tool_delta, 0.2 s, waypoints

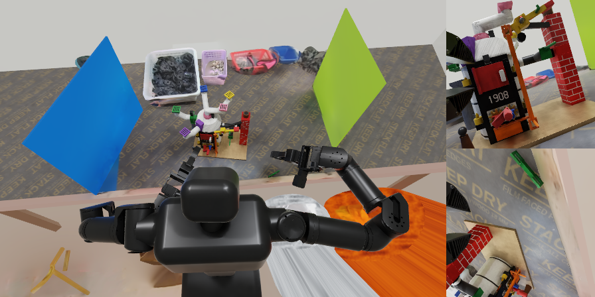R 233 1043 549, -55 70 45, -80 -60 -5, 26. L -135 1036 576, 39 6 92, -29 95 6, 31. Camera 1178, -1 87 49, 100 1 0

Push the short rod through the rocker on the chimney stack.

R506492503509506515501 L488503497504502481501
